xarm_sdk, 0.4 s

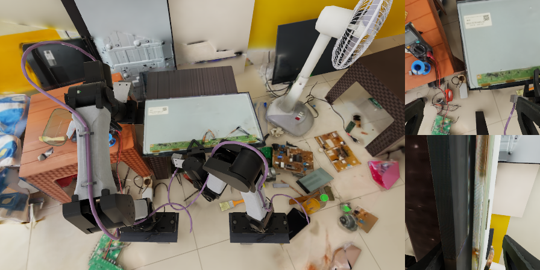R 292 38 27, 95 16 -28, 27 6 96, 49. L 278 241 260, 46 0 -89, -3 -100 -2, 90. Camera -145 -20 828, 52 3 -85, 1 -100 -3
right.set_servo_cartesian([291.5, 38.5, 26.7, 106.0, 0.8, 100.1])
right.set_gripper_position(462)
left.set_servo_cartesian([277.6, 241.4, 260.3, -179.0, -27.1, -2.0])
left.set_gripper_position(850)

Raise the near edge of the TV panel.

right.set_servo_cartesian([292.9, 39.1, 24.3, 106.7, 0.8, 101.3])
right.set_gripper_position(171)
